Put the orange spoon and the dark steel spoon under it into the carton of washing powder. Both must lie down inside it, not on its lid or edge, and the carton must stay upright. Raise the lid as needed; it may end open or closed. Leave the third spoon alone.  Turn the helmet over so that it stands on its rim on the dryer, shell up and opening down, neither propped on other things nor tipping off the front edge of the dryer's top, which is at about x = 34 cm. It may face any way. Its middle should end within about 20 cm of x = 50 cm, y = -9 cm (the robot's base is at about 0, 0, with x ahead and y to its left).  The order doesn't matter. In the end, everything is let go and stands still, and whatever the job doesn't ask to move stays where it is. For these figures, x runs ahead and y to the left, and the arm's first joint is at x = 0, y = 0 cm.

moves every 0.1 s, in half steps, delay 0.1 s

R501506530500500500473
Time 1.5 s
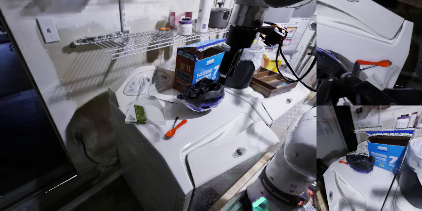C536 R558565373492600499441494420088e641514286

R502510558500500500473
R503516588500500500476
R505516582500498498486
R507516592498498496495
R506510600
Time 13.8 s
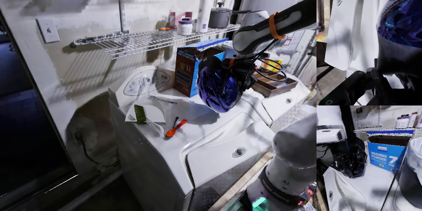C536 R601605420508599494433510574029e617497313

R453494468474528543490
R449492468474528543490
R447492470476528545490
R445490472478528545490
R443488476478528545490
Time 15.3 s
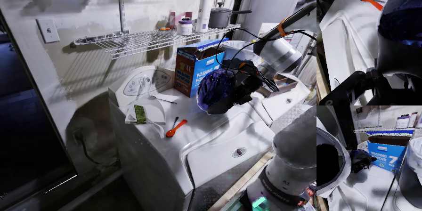C536 R585615410431569479488518598029e617497329

R434478506492532552490
R436476510494532554490
R437474516494532554490
R439474520496532554490
R443474524498532554490
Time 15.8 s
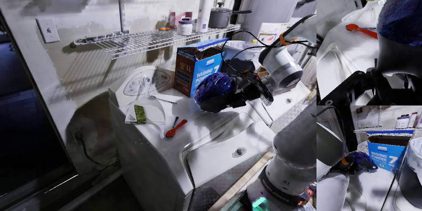C536 R578617411412547493506526596029e615498337

R445472528498532554490
R449472532500532556490
R455472536500532556490
R461472539500532556490
R471484535502526546490
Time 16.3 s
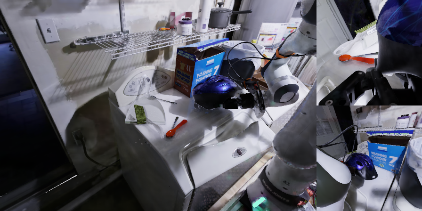C536 R571617415403520510517536592029e610502352

R479492529505522538490
R481492525507516530490
R483482523509510524490
R485476523511508520490
R485474523511506518490
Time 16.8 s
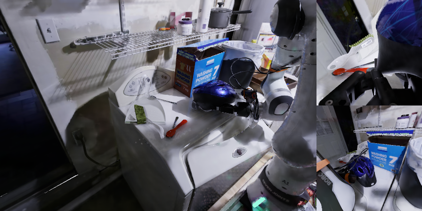C536 R569622417402507520521542588029e604509367

R485478523509506516490
R485484521507506514490
R485488519508506512490
R487490520506504510490
R487488518504504510490
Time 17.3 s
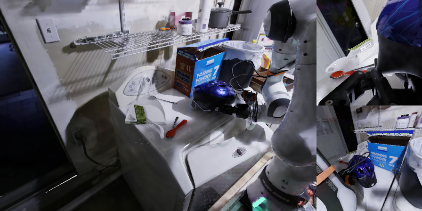C536 R569623418403501522521540589029e603512371

R487486520504504508490
R487484520502504508490
R487484520502504508490
R487484520502504508490
R487482520502504508490
R487482520502504508490
R487482518502504508490
R487482518502504508490
R487482518502504508490
R487482518502504508490
R487482518502504508490
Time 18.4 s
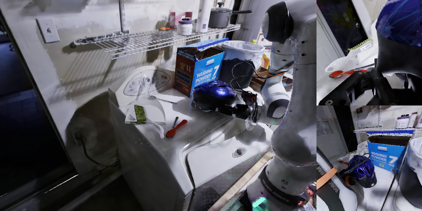C536 R569623419403500522521539590029e603513373

R489484516502502506490
R494484510
R496486506
R498484504
R498484504
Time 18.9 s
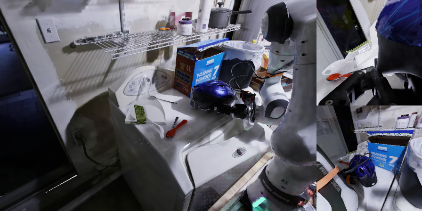C536 R568623420403499524521539589029e603514373

R498484504
R498484504
R498484504
R498484502
R498486502
R500488500
R500488500
R500488500
R500498500
R500508500
R500512500
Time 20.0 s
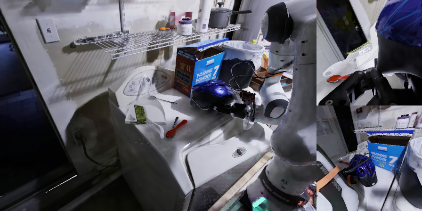C536 R567623421403498523521540589029e603514374

R500514500
R500516498502500500517
R500516498502500498517
R500516496502500498517
R500512496502500498510
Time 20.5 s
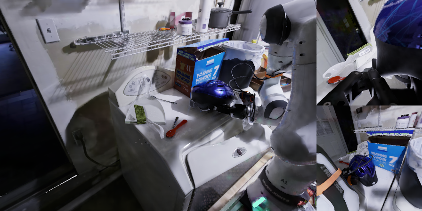C536 R567623421403496524520541589041e603515375

R500508496
R500506496
R500504498
R502504498
R502504496
R502504496
R502504496
R510516490501500482500
R521528483497500466500
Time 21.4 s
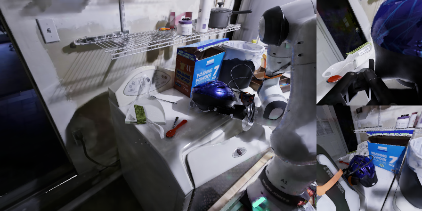C536 R567624421403497524520541589047e603516376

R527536477494500454500
R527530469492498448500
R529516465490498452500
R531508461490500456500
R535500459491500462500
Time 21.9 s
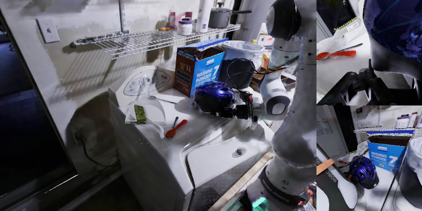C536 R572633420405521523530538587047e603510369

R540498457491502468500
R540496457495500478500
R539496459496500488500
R537498459496500494500
R539504461
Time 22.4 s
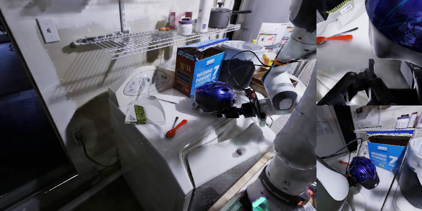C536 R581635417411539522537536586047e608503355

R543504460
R548502458
R550498452
R548492448500496502500
R512470434504488508500
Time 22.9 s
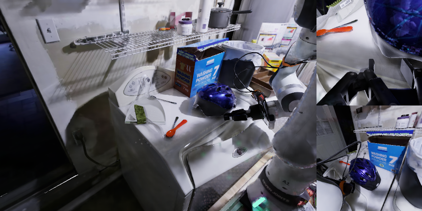C536 R590636412412541522538537585047e611502354

R479448423505482514500
R445424420507478520500
R427406419509478524500
R422386449507486522500
R423374477505496518500
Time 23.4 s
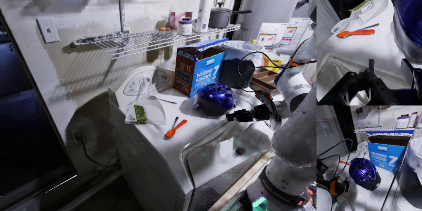C536 R586627402406533513526538589047e615500346

R420360507505502514500
R417354523506506510500
R415354531506508510500
R417354535504512510500
R439400520502512506500
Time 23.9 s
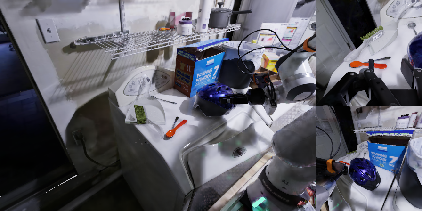C536 R573602408404524514522538590047e623498321

R462446501500508504500
R480484487498506502500
R489506484
R491512486
R490512488
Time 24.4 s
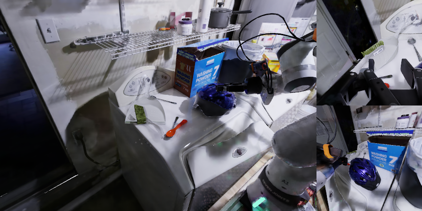C536 R568592411404521517524538589047e626500308

R492510490
R492508490
R492508490
R492508490
R492508490
R492508490
R492506490
R492502492
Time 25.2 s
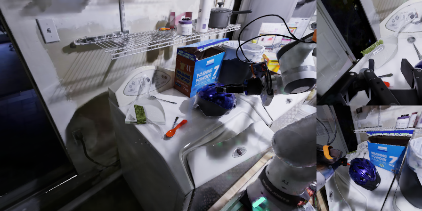C536 R567593410404522518525538589047e626500308

R494498496
hold
hold
hold
R502502502
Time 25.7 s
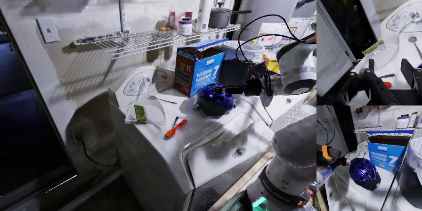C536 R566593409404521518526539589047e627501306

R502502502
hold
hold
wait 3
R495480528514500491460
R490460556527502483460
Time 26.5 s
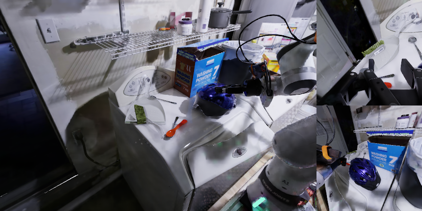C536 R566593409404521519526539589045e628501305

R483440577537504475460
R479430585543504472467
R483434585545502472477
R489442586547502472487
R499454590547502470500
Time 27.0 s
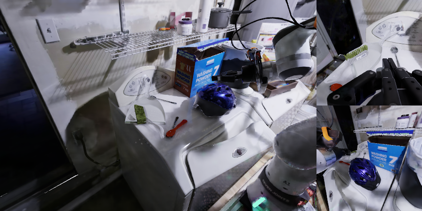C536 R564583423409530528533516593002e628502302

R505464596549504468500
R510474600549504468500
R514484605549502466500
R511498578535500473500
R511502582533500473500
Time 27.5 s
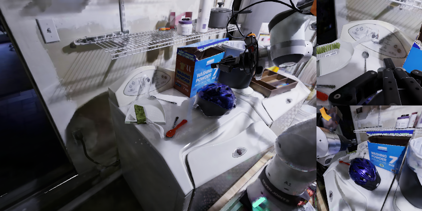C536 R566575438416535541538484591000e627501305

R513502589535502471500
R516498601541502467500
R516496609543502466500
R508500610541502467500
R498502612537502469500
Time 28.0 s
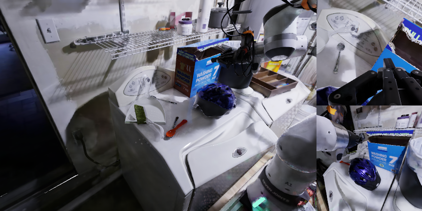C536 R570573452423537552537459583000e624499313

R482508609529500475500
R470512609523500479500
R456518607515498483500
R446522606510498486500
R457520585506498488500
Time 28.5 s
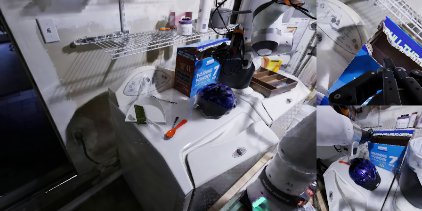C536 R566572468427536559534444576000e617497325

R457510579506498486500
R459496577507496484500
R466456565511494474500
R474424555511490464500
R474402547512488456500
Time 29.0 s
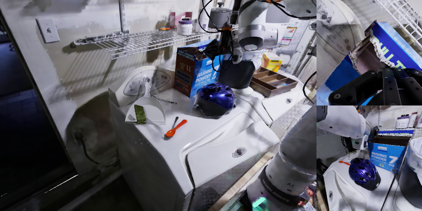C536 R559570479429540558527439575000e610497335

R474390545512488454500
R464392555512488456500
R456404562512488456500
R449420574512488456500
R443434590512490454500
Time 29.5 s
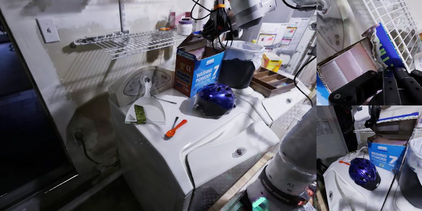C536 R554550485437554556503430571000e608497335

R440456598510490456500
R440472598507490460500
R447486590503490466500
R461498571501492474500
R470504561501494478500
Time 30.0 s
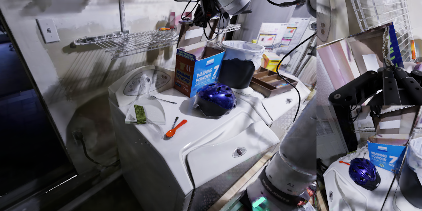C536 R545540497447562557484426565000e601499344

R474506553501494480500
R476506547499494480500
R476508543499494482500
R481508539499494484500
R483508535498496486500
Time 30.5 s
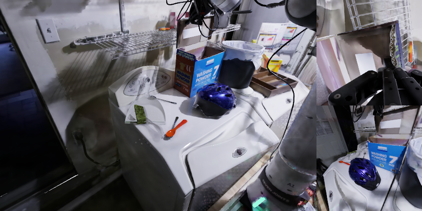C536 R541539503451566558476426563000e596502350

R485508533498496486500
R485508531498496486500
R485510529498496486500
R489510526496496488500
R493512520496496490500
